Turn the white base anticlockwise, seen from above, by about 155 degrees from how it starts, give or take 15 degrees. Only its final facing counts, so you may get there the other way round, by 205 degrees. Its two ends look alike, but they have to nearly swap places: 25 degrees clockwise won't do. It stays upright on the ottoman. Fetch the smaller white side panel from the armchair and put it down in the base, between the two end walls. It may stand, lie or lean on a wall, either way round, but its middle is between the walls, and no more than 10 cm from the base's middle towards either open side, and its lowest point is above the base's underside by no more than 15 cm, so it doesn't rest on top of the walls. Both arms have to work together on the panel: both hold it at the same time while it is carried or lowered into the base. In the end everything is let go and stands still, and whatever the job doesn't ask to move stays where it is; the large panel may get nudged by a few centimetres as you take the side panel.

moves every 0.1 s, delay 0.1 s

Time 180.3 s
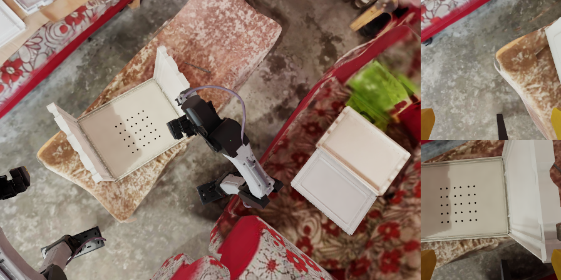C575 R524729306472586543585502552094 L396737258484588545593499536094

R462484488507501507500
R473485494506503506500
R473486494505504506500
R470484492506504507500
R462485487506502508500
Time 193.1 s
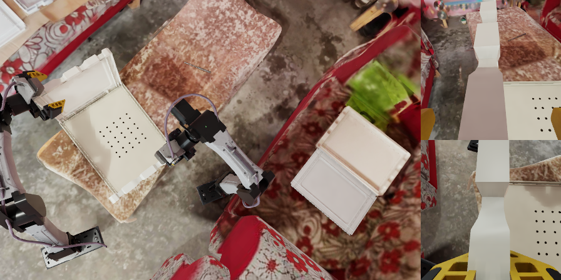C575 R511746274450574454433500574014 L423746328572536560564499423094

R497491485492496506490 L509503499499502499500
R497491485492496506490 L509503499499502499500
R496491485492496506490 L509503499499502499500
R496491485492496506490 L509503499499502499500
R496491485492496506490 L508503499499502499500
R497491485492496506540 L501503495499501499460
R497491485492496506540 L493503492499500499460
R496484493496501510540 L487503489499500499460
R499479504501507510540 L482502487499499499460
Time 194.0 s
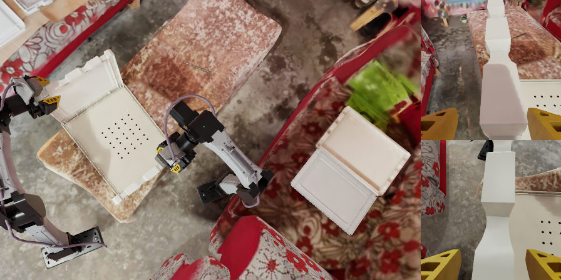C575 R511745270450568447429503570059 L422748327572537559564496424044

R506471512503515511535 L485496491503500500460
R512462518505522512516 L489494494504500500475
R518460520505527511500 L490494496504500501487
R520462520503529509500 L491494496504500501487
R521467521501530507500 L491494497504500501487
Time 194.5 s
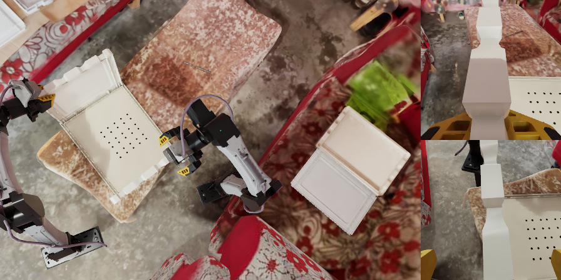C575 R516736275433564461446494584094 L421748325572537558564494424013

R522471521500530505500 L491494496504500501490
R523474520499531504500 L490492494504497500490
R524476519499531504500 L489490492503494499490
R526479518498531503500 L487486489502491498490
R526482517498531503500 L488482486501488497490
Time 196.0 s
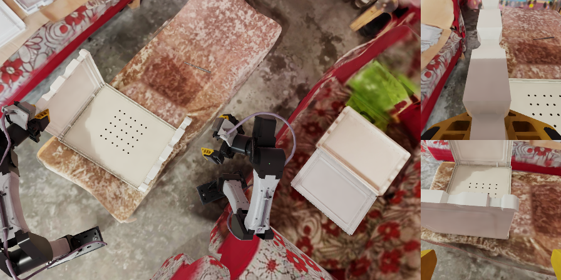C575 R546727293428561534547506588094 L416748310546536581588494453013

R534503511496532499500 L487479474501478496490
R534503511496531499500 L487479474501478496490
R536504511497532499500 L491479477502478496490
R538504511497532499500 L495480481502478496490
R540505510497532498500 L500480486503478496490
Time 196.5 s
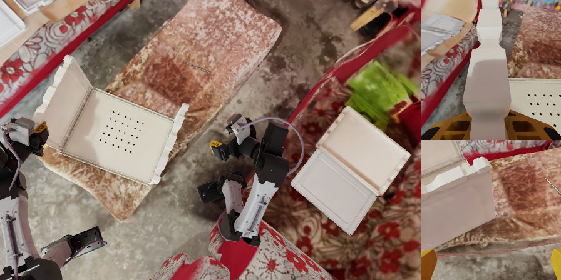C575 R558730296444564553575511565094 L415747300528537588596494472013

R541505509497531498500 L503480490503478497490
R543506507497531497500 L506481493504477497490
R544506506497532497500 L508481495504477497490
R546507504497532497500 L509482497504476497490
R547507502497532497500 L510482498505475498490
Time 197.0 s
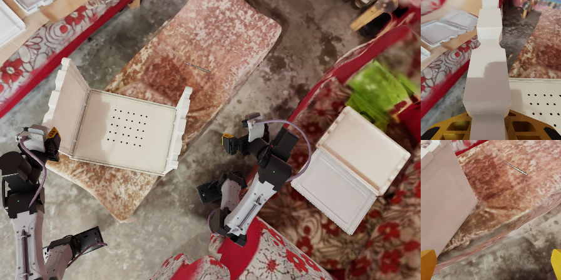C575 R574734299469569565594513531094 L426747297511539592599494490013

R549507499497532496500 L510483497505474498490
R550507498496532496500 L508483496505474498490
R551507496496531496500 L505483493506473499490
R553508494495531497500 L503483489506473500490
R540506495496524497500 L493483490506477500490
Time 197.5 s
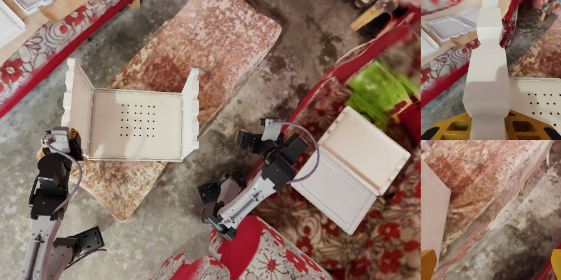C575 R589738299491574567599512500094 L438747296497539592600494506013

R540505493496524497500 L488487488505478502490
R543505491497525497500 L488492486503479504490
R539503491498523497500 L485492487503479505490
R541505489497523497500 L483495487503480506490
R544505487496525497500 L482498487502481507490
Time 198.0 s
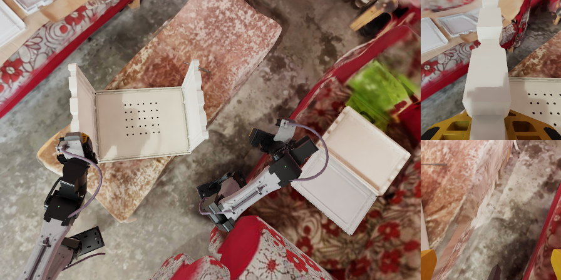C575 R604743297506579561596511476094 L444747292486538591598494517013

R541504487497523497500 L481498488501482507490
R542504485496524497500 L477497491501484507490
R544504483496525497500 L475496494501485507490
R542504483497524497500 L474496495501486507490
R543504480497524497500 L474496495501487507490
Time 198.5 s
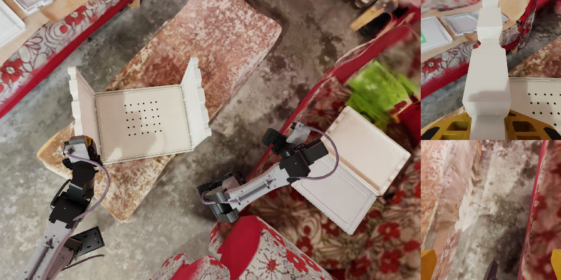C575 R616746294518582554589510456094 L445747290483538591598494521013

R545505478497525497500 L474496495501487507490
R543504479496524496500 L474496495501487507490
R543505478496524497500 L474496495501487507490
R544505475496526497500 L474496495500487507490
R544504475497525497500 L474496495501487507490
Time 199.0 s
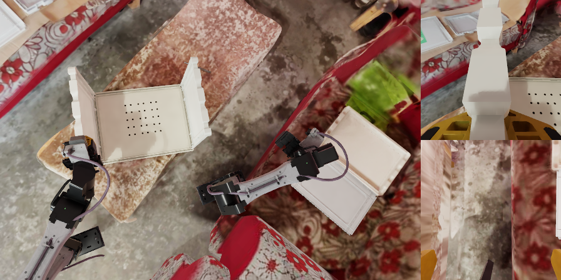C575 R632751288529585543576507435094 L445747290483538591598494521013

R544504474497526497500 L475496496501487507490
R545504473497526496500 L476496496501488507490
R544503472498526496500 L476496496501488507490
R544503470498526496500 L476496497501488507490
R545503469498526496500 L476496497501488507490
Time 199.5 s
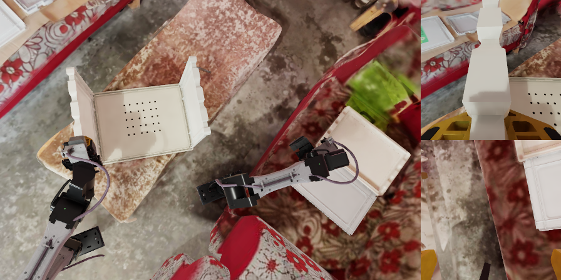C575 R647757282537587532559505419094 L445747290482538591597494522013

R545502469498526495500 L476496497501488507490
R545500469498526494500 L476496497501488507490
R546498468498526493500 L476496496501489507490
R547497467498527493500 L477496497501489507490
R548495466498527492500 L479496497500490507490
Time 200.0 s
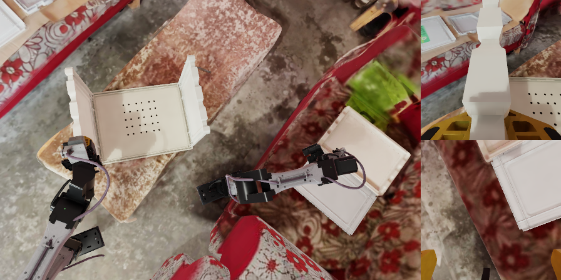C575 R660765275540589521542503409094 L444747290481538590597494523013

R549492465499527491500 L480496497500491507490
R550490464499527490500 L481495498501491507490
R538486471499522491500 L481495498501491507490
R537487471499522490500 L481496498500491507490
R542487470499523489500 L481496498500491507490
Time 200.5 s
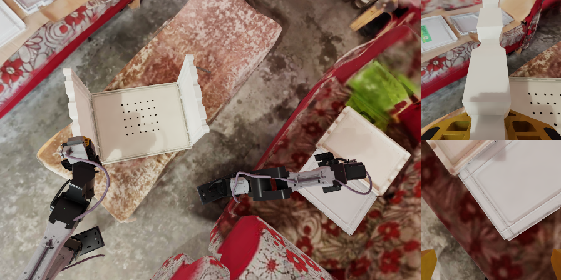C575 R674771267544589510521500402094 L444748290480538590597494524013

R549490465499526489500 L481495498501491507490
R537488470499522491500 L482495498501491507490
R536488469499522490500 L481496498500491507490
R541486467499523488500 L482496498500492507490
R549489462498525487500 L482495498501492507490
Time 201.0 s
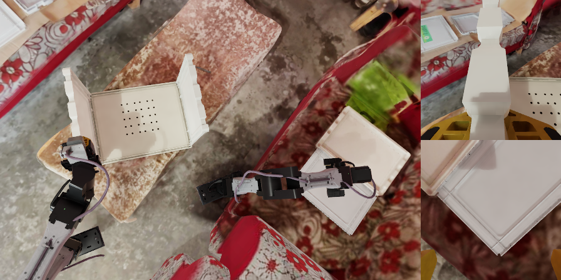C575 R684775262547588502505499400094 L443748290479538590597494525013

R537489467498522490500 L482495498501492507490
R536489467498522489500 L482496498500492507490
R540487465498523487500 L482495498500492507490
R547489461498526486500 L482495498501492507490
R535489465499522489500 L482495498501492507490
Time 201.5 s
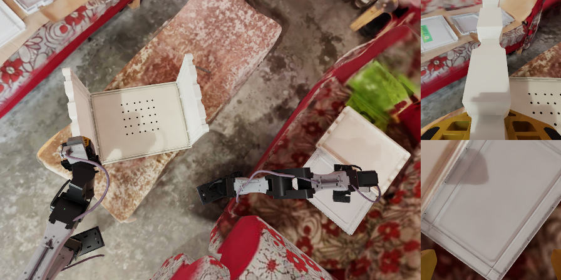C575 R697782254549587490485497401094 L443748290479538590597494525013

R535490465499522489500 L482495498500492507490
R539488463498523487500 L482496498500492507490
R546490459498526485500 L482495498501492507490
R534489464498522488500 L482495498501492507490
R533490463498523488500 L482496498500492507490
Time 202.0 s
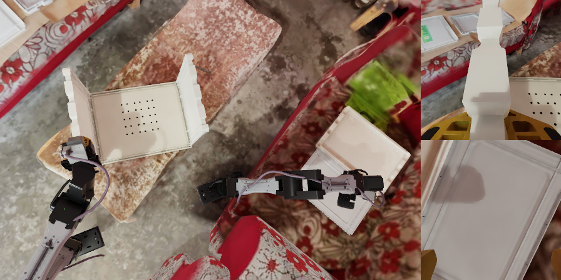C575 R707788248549585482470497405094 L443748290479538590597494525013

R537488462497524486500 L482496498500492507490
R539490460497524485500 L482495498501492507490
R531489463497522487500 L482495498501492507490
R527488465497520488500 L482496498500492507490
R526483467497519487500 L482496498500492507490
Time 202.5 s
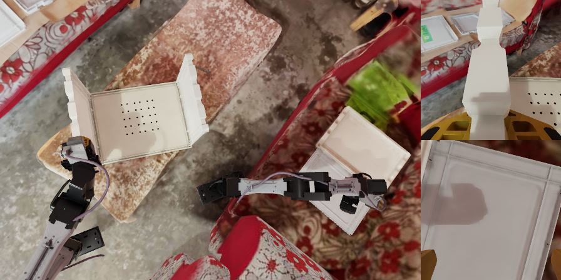C575 R717794242550582473455497411094 L443748290479538590597494525013

R524483468497518487500 L482495498501492507490
R520484469497517488500 L482495498501492507490
R519483470497516488500 L482496498500492507490
R518481472497515488500 L482496498500492507490
R518480473497515488500 L482495498501492507490
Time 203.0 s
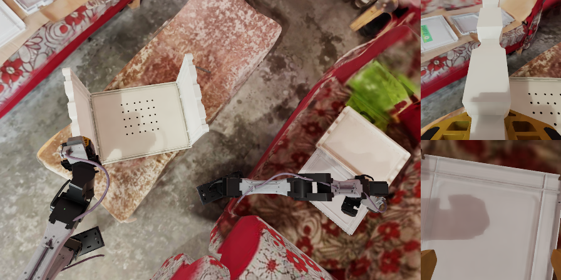C575 R721797238549581467447498415094 L443748290479538590597494525013

R517479473497514488500 L482495498501492507490
R516480473497514489500 L482496498500492507490
R515481473497513489500 L482496498500492507490
R513480475498512490500 L482495498501492507490
R510479477498511490500 L482495498501492507490
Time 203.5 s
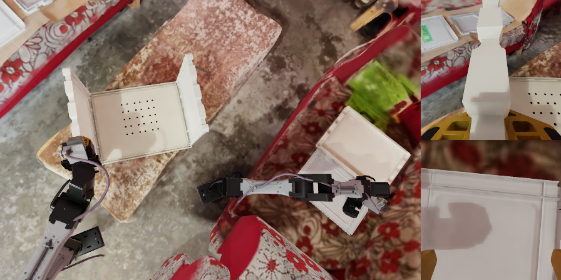C575 R724798236550579464443498418094 L443748290479538590597494525013

R509478478498511490500 L482496498500492507490
R508478479498510491500 L482496498500492507490
R508478479497510491500 L482495498501492507490
R509478479497510491500 L482495498501492507490
R508478479497510491500 L482496498500492507490
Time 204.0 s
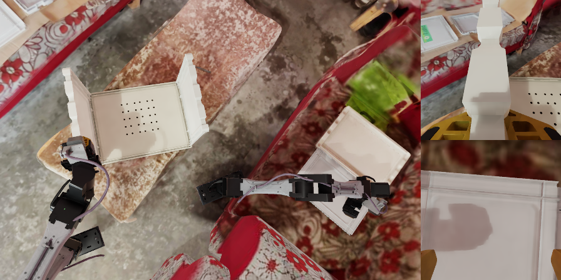C575 R725798236550579464442499418094 L443748290479538590597494525013

R509478480498510491500 L482496498500492507490
R508478480498509491500 L482495498501492507490
R508478480498509491500 L482495498501492507490
R508479480498509491500 L482496498500492507490
R508479480498509491500 L482496498500492507490
R508479480498509491500 L482495498501492507490
R508479480498509491500 L482495498501492507490
R508479480498509491500 L482496498500492507490
R507480482498508492500 L482496498500492507490
R505484488498506494500 L482495498501492507490
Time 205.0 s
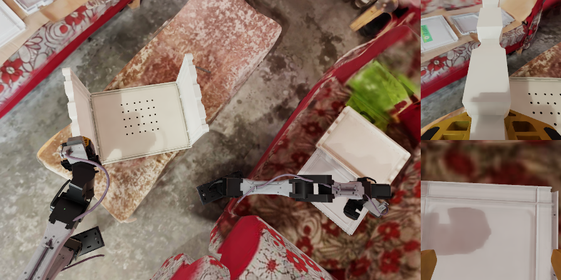C575 R726795232551576460438501422094 L443748290479538590597494525013

R503489495499503497500 L482495498501492507490
R503492499499502497500 L482496498500492507490
R503493500 L482496498500492507490
R501496500 L482495498501492507490
R501496501 L482495498501492507490
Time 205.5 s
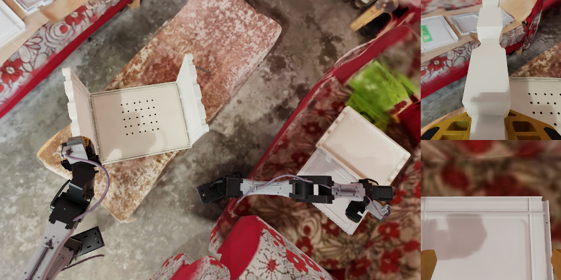C575 R726793230552575458436501423094 L443748290479538590597494525013

R501496501 L482496498500492507490
R501497501 L482496498500492507490
R501497501 L482495498501492507490
R509500492498500497500 L482495498501492507540
R518503482495500495500 L482496498500492507540
R524510473493500494500 L486495499501494505540
R524519467492500495500 L499497500501499501540
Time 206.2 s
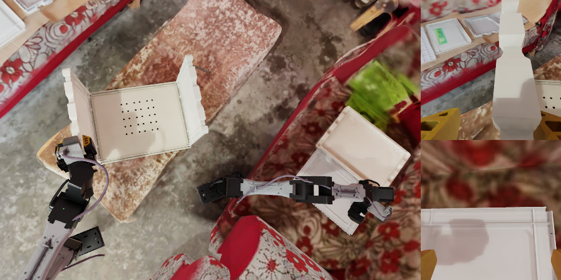C575 R733794225558568455435505424094 L437747289468536588594502534068

R519519472492500497500 L504497501501502499535
R519520475492499498500 L509488499501503498515
R522518476492499496500 L513479497501504497500
R520516480492498496500 L514471498502504496500
R514520482494499499500 L522455496506505492500
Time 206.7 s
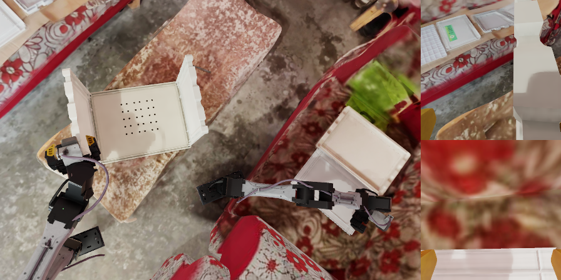C575 R742802216562560450434505425094 L436747287465540585593507535093

R511521486494499500500 L528450492506506490500
R513520488495499499500 L531446489507507488500
R509515492496498500500 L525454492508505488500
R506513494497498500500 L527459489507505487500
R505512495 L531462484504506486500
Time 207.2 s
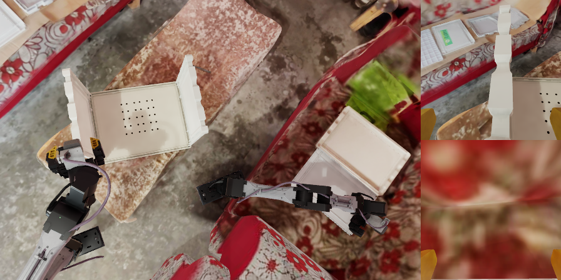C575 R745811211563557447435502424094 L444733282471542586595503531093

R506512496 L536459481504507483500
R504511497 L529464488506505484500
R503513498 L530473484503504482500
R503512498 L533480477498505480500
R504511499 L536479476498505478500
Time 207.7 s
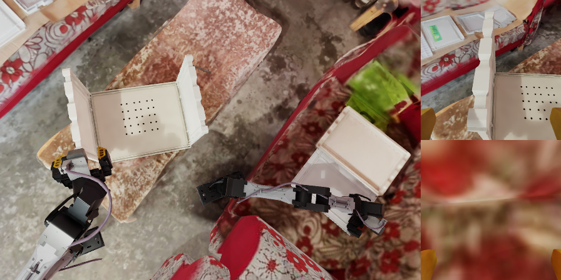C575 R746814210563557447435502424094 L452725274479546586596495526093

R499510502 L534487476496502474500
R494511506500499502500 L533499474491499473500
R484515512502499505500 L536503470489499471500
R475516519504499508500 L541501468489499469500
R476516518504499507500 L536498475492499472500
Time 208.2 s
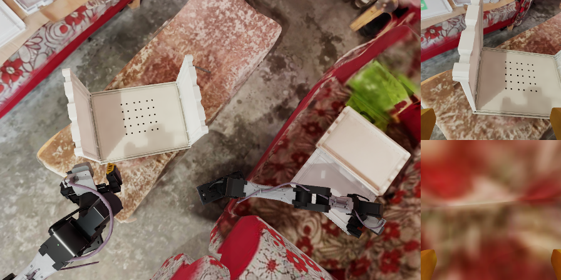C575 R744815210563555446434501425094 L460726261488560579594481528093

R472516523505499507500 L536496473491499472500
R467518530506498508500 L537497468488499473500
R468518532506498508500 L535497470489500475500
R467519535506497508500 L528497481492499479500
R464520538507497509500 L519498489495500485500
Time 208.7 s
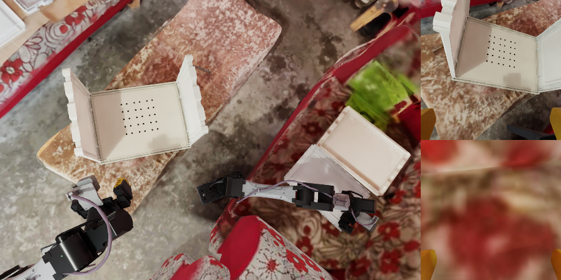C575 R735816215560560447433502426094 L469726252500568573587464533093

R467519535507497509500 L515498493496501489500
R465520536507497509500 L514498493496502491500
R461521538507496510500 L514497494497502492500
R464521535507496509500 L513497494497503493500
R463521536507496509500 L513497494497503493500
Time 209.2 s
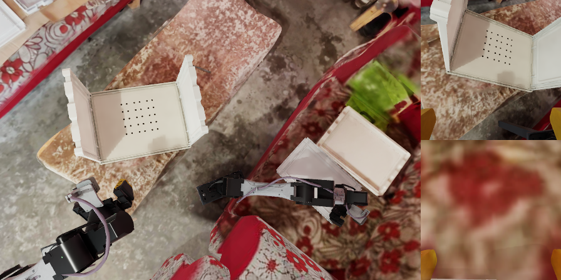C575 R723818224556566450432502426094 L469726252501569573585461536093

R460522538507496510500 L513497494497503494500
R463522535507496510500 L513497494497503494500
R461522536507496510500 L513497494497503493500
R457524538508496511500 L512497494497503493500
R459523535507496511500 L512498494497503493500
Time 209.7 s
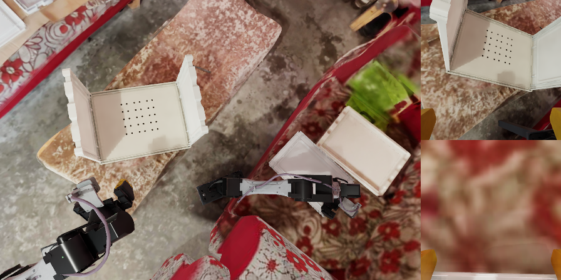C575 R713820232553571453432503427094 L469726252501569573585461536093

R458524536508496511500 L512497494497503493500
R454525537508496512500 L512497494497503494500
R453525537508496512500 L512497494497503493500
R456526535508495512500 L512497495497503493500
R461525530507495511500 L513498495497503493500
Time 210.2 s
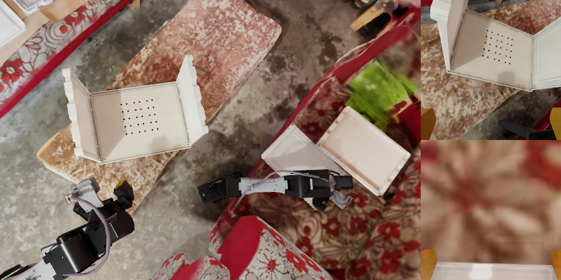C575 R703821241550575457432503427094 L469726252501569572585461536093

R465525526507495511500 L513498495497503493500
R471509520506495511500 L512497495497503493500
R475493516505495510500 L512498495497503494500
R480490514504495508500 L512497495497503494500
R483479518501494504500 L512497495497503493500
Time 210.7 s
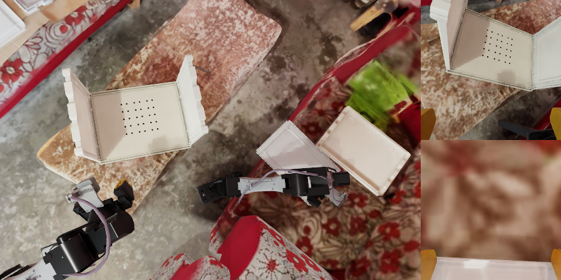C575 R696821244543581460432500427094 L469726252501569572585461536093

R484467523499493501500 L512497495498503493500
R485463525498493500500 L512498495497503494500
R485464530494491499500 L512498495497503494500
R479471532489490501500 L512497495498503494500
R475479531487489503500 L512498495497503494500
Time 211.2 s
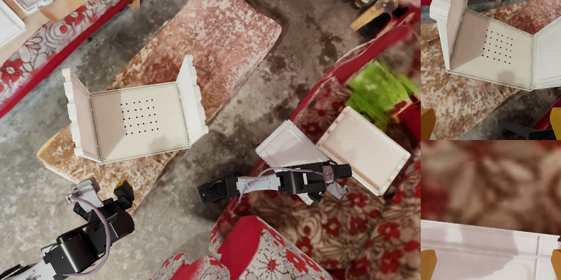C575 R691812254544581461439496421094 L469726252501569572585461536093

R474485532486487504500 L512498495497503494500
R474488531484487504500 L512498495497503494500
R476490525486489504500 L512498495497503494500
R475492526485488504500 L512497495498503494500
R474493526484488504500 L510498495498503494500
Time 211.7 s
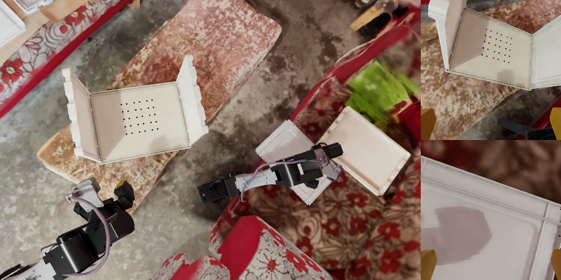C575 R684811268546577456453479414094 L471725251503570572585460535093

R475494524485489504500 L507499496498502496500
R475496526485489504500 L506499497499501496500
R473499526485489504500 L506498498499501496500
R474501525485489504500 L505498498499501497500
R472503527485488504500 L505498498500501497500
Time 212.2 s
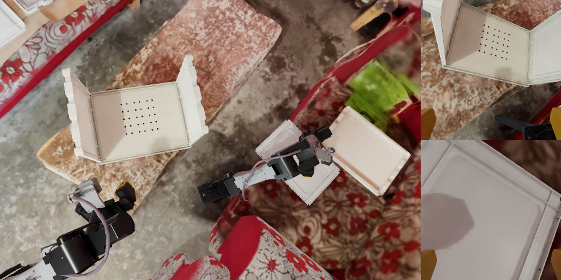C575 R675809281550572452469463412094 L471726251504570571584459535093

R471506526484488505500 L505498499500501497500
R473506525485489504500 L504498499
R474505527486488503500 L504498499
R476501530487488501500 L504498499
R480498529489488500500 L504498499
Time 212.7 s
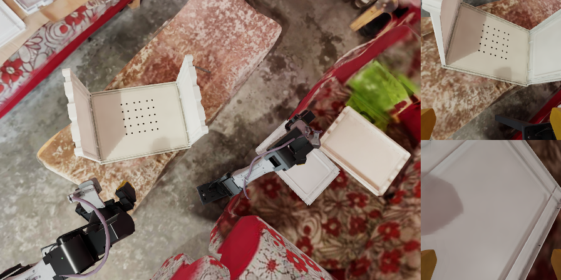C575 R664812293554567449488446417094 L471726251505570571584459535093

R480497531490486499500 L504498499
R479496532491485500500 L504498499
R482497527491486500500 L503499498
R480499528490484501500 L502499499
R478501528488482502500 L502499499
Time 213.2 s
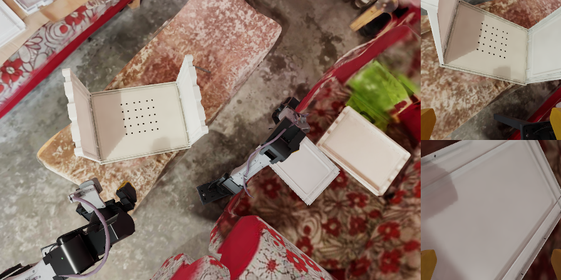C575 R656812305563563454503439421094 L472726250506570571584458534093

R481501523489485502500
R478505523486485503500
R476508522483484503500
R481507518486487501500
R480510516484488500500
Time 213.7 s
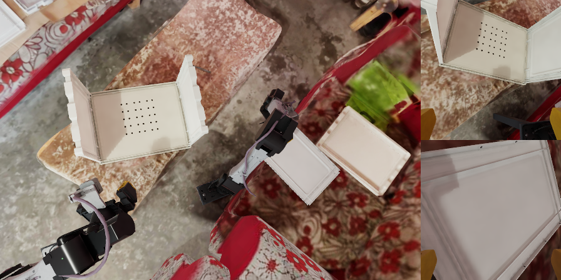C575 R646816315569559459521428434094 L472726250506570571584458534093

R479513514481490499500
R479519512477490498500
R480522511478490496500
R488522506479490493500
R495521503480490491500
